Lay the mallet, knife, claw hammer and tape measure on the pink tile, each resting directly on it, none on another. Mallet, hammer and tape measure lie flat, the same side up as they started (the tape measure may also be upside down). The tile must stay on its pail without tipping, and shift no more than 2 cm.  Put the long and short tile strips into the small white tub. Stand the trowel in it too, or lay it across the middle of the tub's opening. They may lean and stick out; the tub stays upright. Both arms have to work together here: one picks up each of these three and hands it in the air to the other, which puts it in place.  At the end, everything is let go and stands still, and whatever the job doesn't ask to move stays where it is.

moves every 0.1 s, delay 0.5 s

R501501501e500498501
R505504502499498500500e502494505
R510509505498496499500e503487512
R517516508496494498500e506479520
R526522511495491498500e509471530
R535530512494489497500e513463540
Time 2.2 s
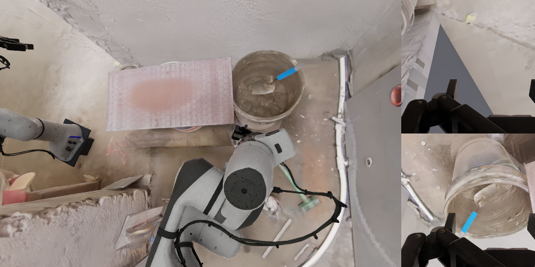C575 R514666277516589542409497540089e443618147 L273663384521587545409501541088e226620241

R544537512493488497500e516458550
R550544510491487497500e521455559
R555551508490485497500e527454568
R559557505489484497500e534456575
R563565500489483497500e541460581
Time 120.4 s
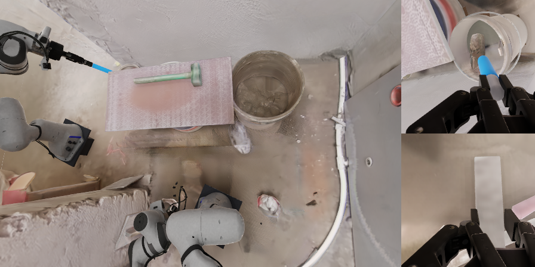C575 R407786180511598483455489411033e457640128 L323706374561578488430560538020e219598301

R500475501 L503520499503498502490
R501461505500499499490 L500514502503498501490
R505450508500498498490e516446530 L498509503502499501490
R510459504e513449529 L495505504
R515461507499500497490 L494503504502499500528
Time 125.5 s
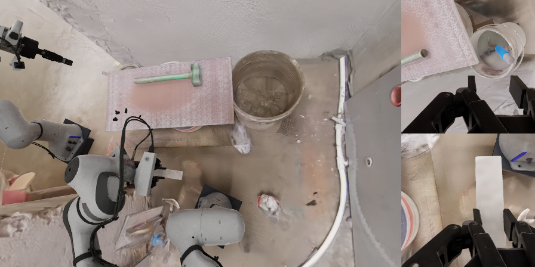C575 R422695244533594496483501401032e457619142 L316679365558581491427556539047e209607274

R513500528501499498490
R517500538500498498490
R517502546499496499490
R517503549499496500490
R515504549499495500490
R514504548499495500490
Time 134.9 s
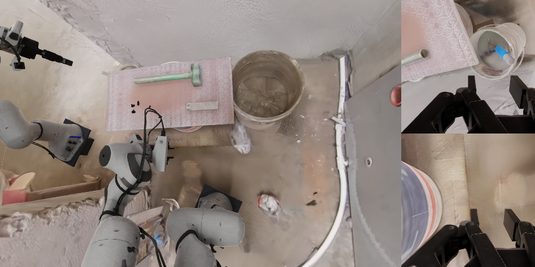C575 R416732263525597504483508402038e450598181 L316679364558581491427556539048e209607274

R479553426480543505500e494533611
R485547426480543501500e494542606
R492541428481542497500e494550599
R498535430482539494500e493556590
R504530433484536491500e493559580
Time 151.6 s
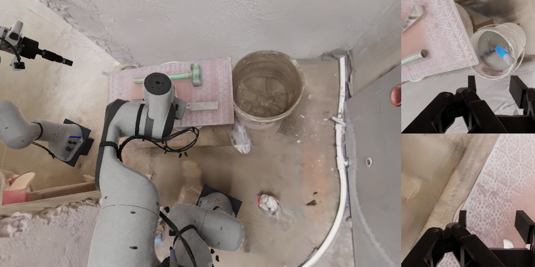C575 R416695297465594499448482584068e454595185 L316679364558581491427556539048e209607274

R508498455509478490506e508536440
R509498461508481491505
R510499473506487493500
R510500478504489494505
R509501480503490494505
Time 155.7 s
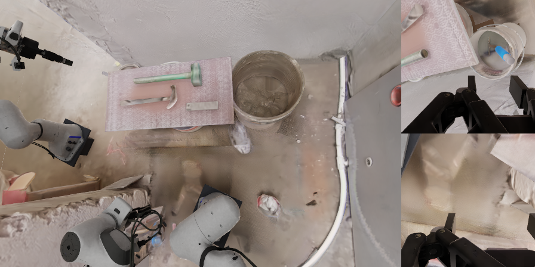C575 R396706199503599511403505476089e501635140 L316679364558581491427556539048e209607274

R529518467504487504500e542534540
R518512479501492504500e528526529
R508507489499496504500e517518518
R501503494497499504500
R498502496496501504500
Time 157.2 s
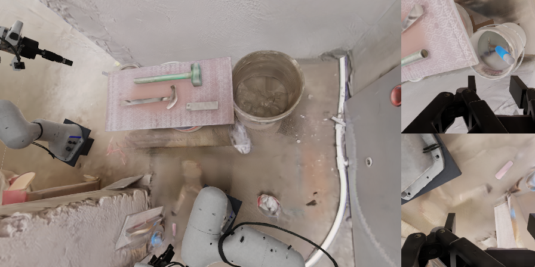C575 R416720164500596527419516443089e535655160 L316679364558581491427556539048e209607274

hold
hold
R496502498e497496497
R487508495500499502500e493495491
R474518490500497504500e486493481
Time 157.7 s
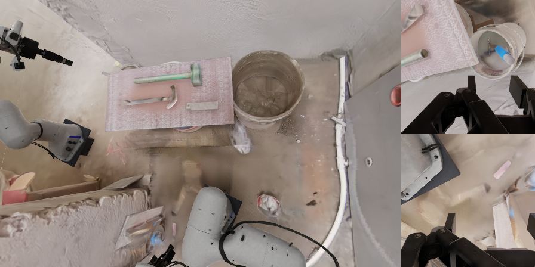C575 R416720164498596527419515443089e536656161 L316679364558581491427556539048e209607274

R461531486500496505500e476491469
R451544484500495505500e466487457
R445555481500493505500e455484449
R444564479499493505500e447481445
R449571477498493504500e442479447
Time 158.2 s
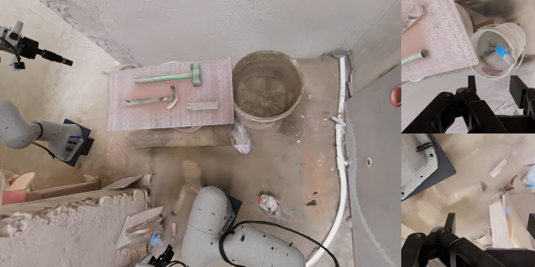C575 R412721162494596526420511441089e534656159 L316679364558581491427556539048e209607274

R458575477496493504500e440477452
R469575476494494504500e440476459
R481571477493496503500e443475466
R492563478493497502500e447474473
R499552479493498502500e452475479
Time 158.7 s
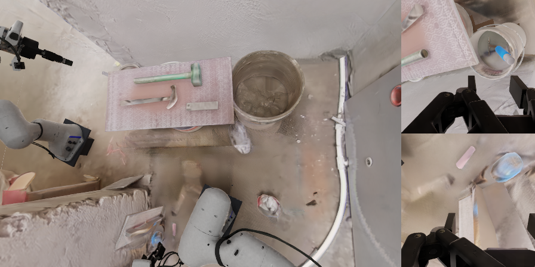C575 R393739158478594525422499437089e524656147 L316679364558581491427556539048e209607274

R503540480493499501500e459476485
R505527482494499500500e468479490
R504515483495498498500e477482494
R503508485496497498500
R502505486497497497500
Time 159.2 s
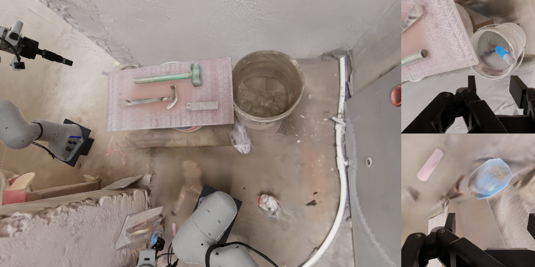C575 R384764155469593521424489436089e509652135 L316679364558581491427556539048e209607274

R502505487498497497500
R501505488498497497500
R501505489498497497500
R501504490498498498500
R500503493
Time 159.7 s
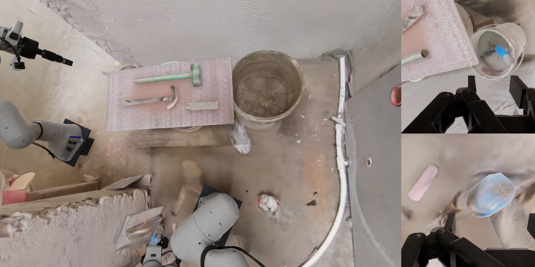C575 R385769153467593518424485437089e503650133 L316679364558581491427556539048e209607274

R501501496
hold
hold
hold
R500500502
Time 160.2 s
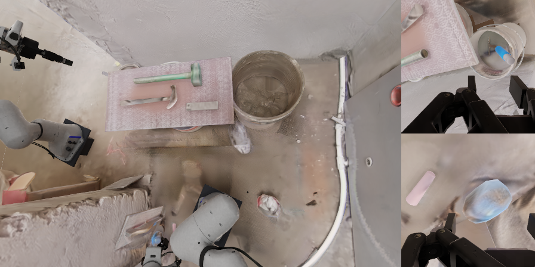C575 R385770150469594516425486436089e501648132 L316679364558581491427556539048e209607274

R500500502
R500500502
R499500502
R499499502
R499499502
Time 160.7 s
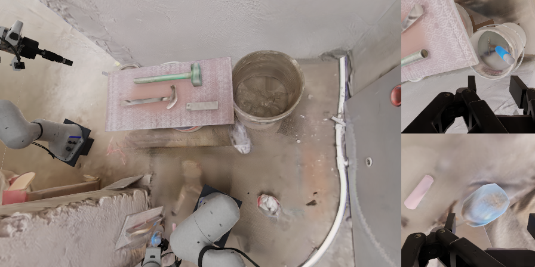C575 R385771150469594515425486436089e499647132 L316679364558581491427556539048e209607274

R499499502
R496509504
R493518506
R491527507
R486533507501501500500
R483533506
R482532504
R484527502
R487524499
R491517497
R494512496
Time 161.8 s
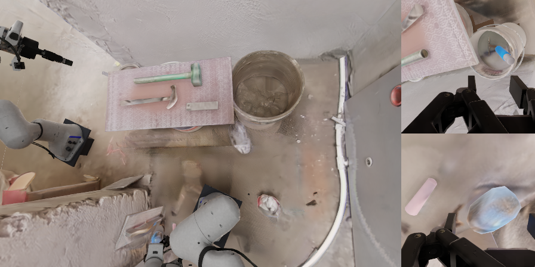C575 R385778153469594515424485437089e498653129 L316679364558581491427556539048e209607274

R496507495
R497506495
R498505494
R498505495
R498505496499500498460
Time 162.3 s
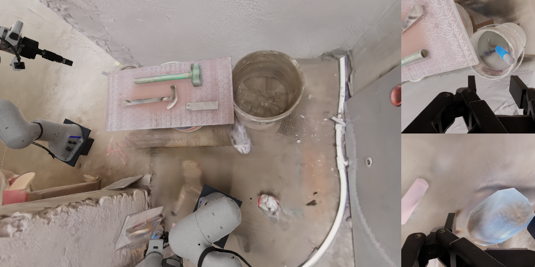C575 R381785155468593517424485437089e494660126 L316679364558581491427556539048e209607274

R498503498499500498460
R499502499500500498460
R500500500500500499460
R500500500500500499460
R500500500500500499460
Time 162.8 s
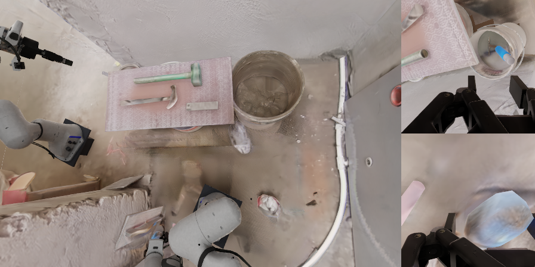C575 R381785154468593516424485436086e494661126 L316679364558581491427556539048e209607274

R500500500500500499460
hold
hold
hold
hold
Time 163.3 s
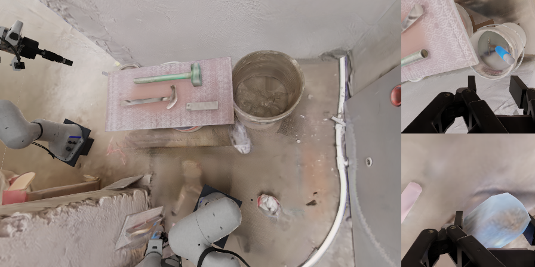C575 R380786154469594516424486437072e493661125 L316679364558581491427556539048e209607274

hold
hold
hold
hold
R504488498
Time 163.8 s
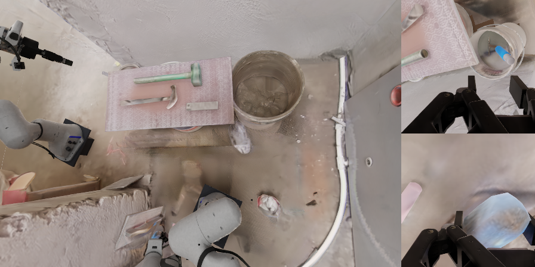C575 R380786154470594515424486437072e493661125 L316679364558581491427556539048e209607274

R508475496
R512462495
R517452495500501500460
R521438501500502500460
R523428507500502499460
R524422513501503499490
R525422517500503498490
R525425519500503497490
R525428520500503496490
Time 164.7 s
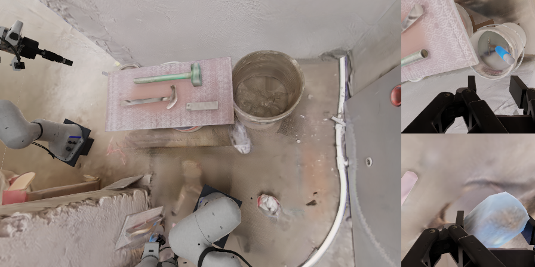C575 R379776152468593517425486435069e496654129 L316679364558581491427556539048e209607274

R523431522501504497490
R521432522501504498490
R519435527501505498490
R515435532502507499490
R512436540503510499490e534522517
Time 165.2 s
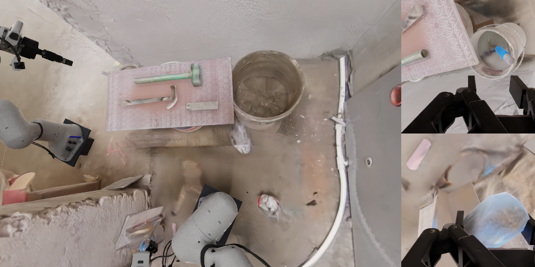C575 R381746155468593519425488435069e507637141 L316679364558581491427556539048e209607274

R510437545503512500490
R510439550503514500490
R510441552503515499490
R509449548502514499490
R507455543502514498490
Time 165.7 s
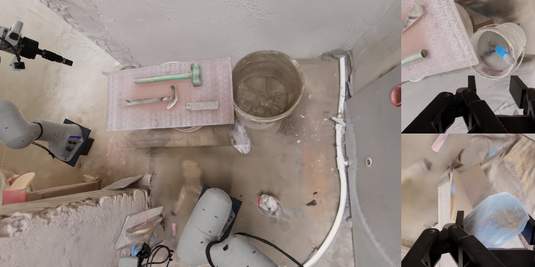C575 R385720162474595519422491438069e517632153 L316679364558581491427556539048e209607274

R505465534502511498490e490510483
R504473527502509498490e489507483
R503484518502506498490
R503492512503504499490
R504497508503502499490
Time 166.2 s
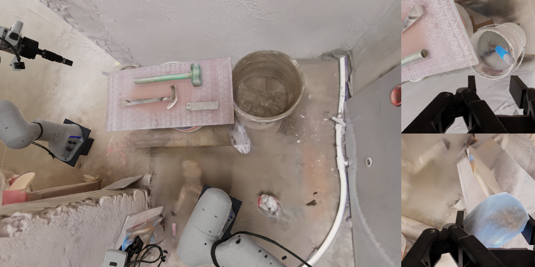C575 R387699178478595522414492450069e521637153 L316679364558581491427556539048e209607274

R504499506502501499490
R504499506
R504500506
R503500505
R502500504
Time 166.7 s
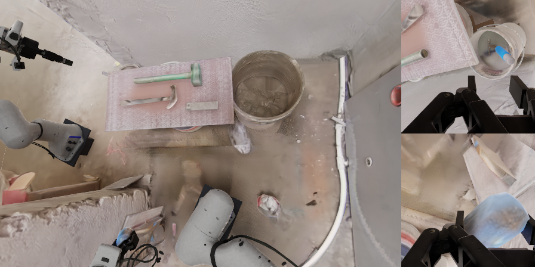C575 R387692184481595523410492457069e518638149 L316679364558581491427556539048e209607274

R502500502
hold
hold
hold
R501499516500503500490
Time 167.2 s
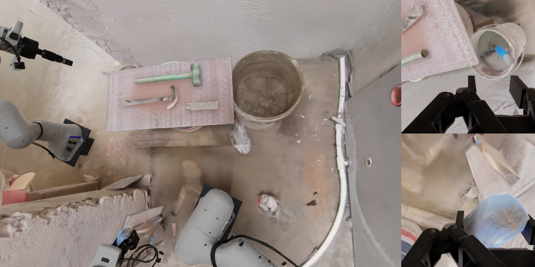C575 R388692185482595525410494457069e518639149 L316679364558581491427556539048e209607274

R502497530500505500490
R502496539500507501490
R502496544500507501490
R501496547500506501490
R500496545500505502490
R498496547500505502490e478499483
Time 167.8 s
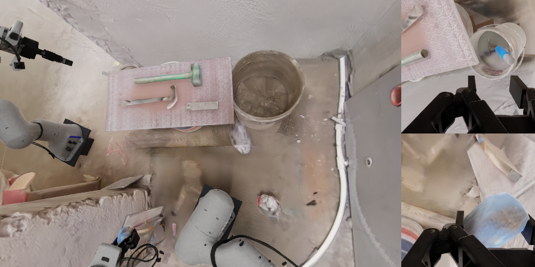C575 R389691188483595526409494459069e518639148 L316679364558581491427556539048e209607274

R497495548501505503490e474497483
R497495548501505503490
R497495549502505503490
R497495550501505502490
R497496547501504502490
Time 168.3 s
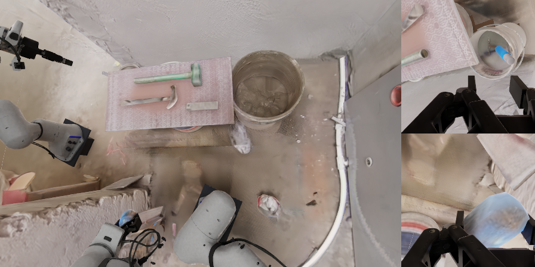C575 R391689204486596526405494469069e512638144 L316679364558581491427556539048e209607274

R496497547500504502490e465479494
R495498548500504502490e461475496
R494498547500504501490
R494498549500505501490
R494497549499505501490
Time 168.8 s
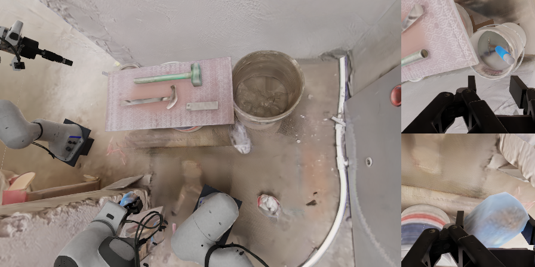C575 R393686221487595528403493479069e502636139 L316679364558581491427556539048e209607274

R492496546499504501490
R491497547499503501490
R490498548499503501490e456462518
R490499547499503501490e457464520
R491501549
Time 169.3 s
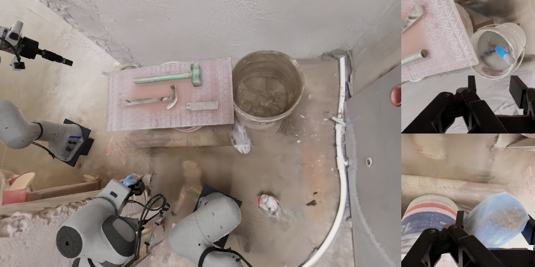C575 R395685238488595530401491488069e490631136 L316679364558581491427556539048e209607274

R491502551499501501490
R491504548499501502490
R490507549
R490509550
R490510548
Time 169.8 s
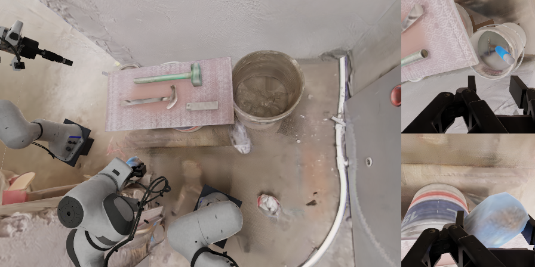C575 R396684255489594531401490495069e477622140 L316679364558581491427556539048e209607274

R490511549e470466546
R490512550500498502490e471467549
R490512549500498502490
R490513549
R489514550500497501490
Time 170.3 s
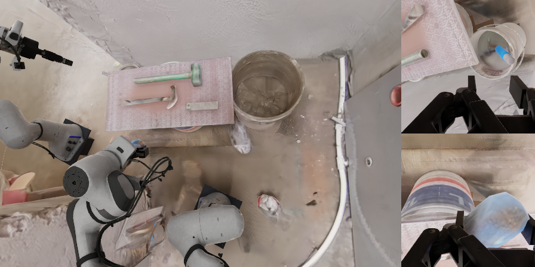C575 R397685272490594531401490498069e465612149 L316679364558581491427556539048e209607274

R488513548500497502490
R487516549500497502490
R487518549500497502490
R487519546500497502490
R486530534500497502490
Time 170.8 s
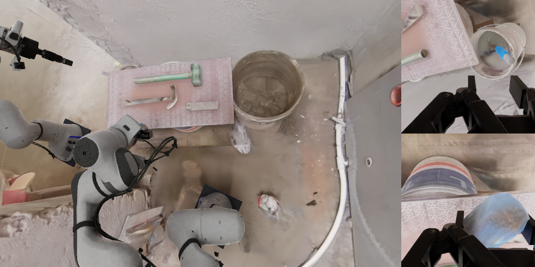C575 R399687288489594532401489499069e457603163 L316679364558581491427556539048e209607274

R484541522500497502490
R484537511500497502490
R484531505501498502490
R487524502
R489517500
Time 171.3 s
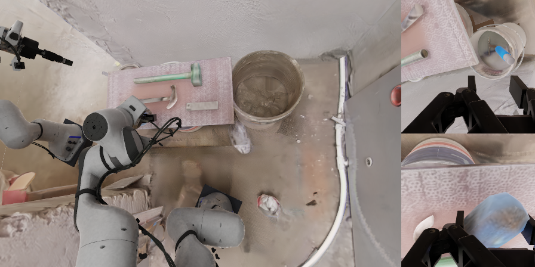C575 R401692304489594532401488499069e452597179 L316679364558581491427556539048e209607274

R491512499
R491509499
R492507499
R492507499502500501520
R492507499502500501520
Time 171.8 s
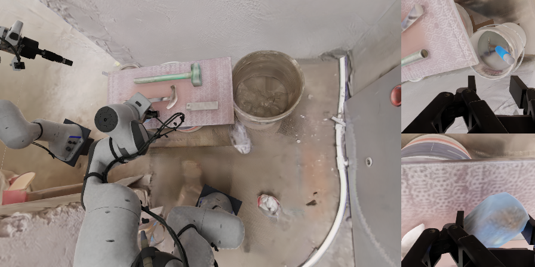C575 R399701308487594530401487497069e451594189 L316679364558581491427556539048e209607274

R493507498501500501520
R496506498500500500513
R498505499
R500503500
hold
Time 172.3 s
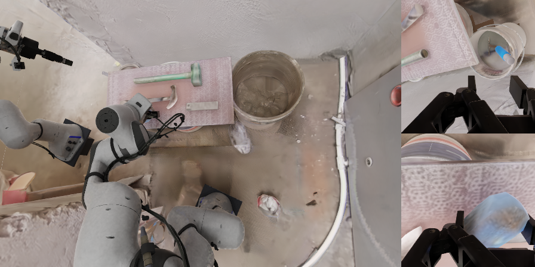C575 R398702308486594532401487497077e451594190 L316679364558581491427556539048e209607274

hold
hold
hold
hold
hold
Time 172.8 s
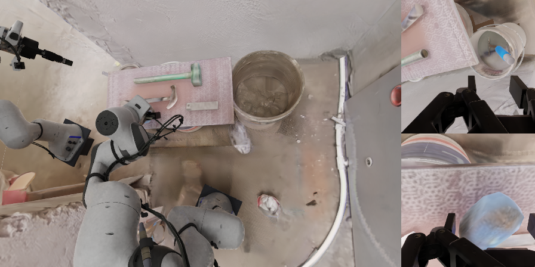C575 R397704307486594532401487497089e451594191 L316679364558581491427556539048e209607274

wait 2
R502478492
R505458485
R507440475
R506428466e505521423
R504424459e506526421
R504425455
R503434457499497502500
R502443461499497503500
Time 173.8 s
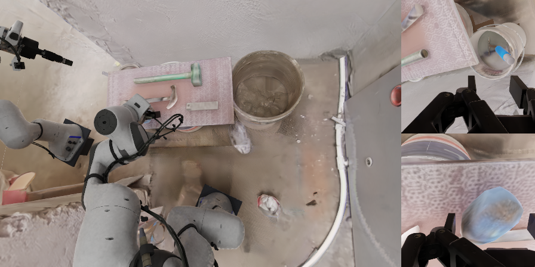C575 R398697307488594532401488498089e452596185 L316679364558581491427556539048e209607274

R500457468498497503500
R499467473497497503500
R497480480496497503500
R496489485496497503500
R495495488496496504500
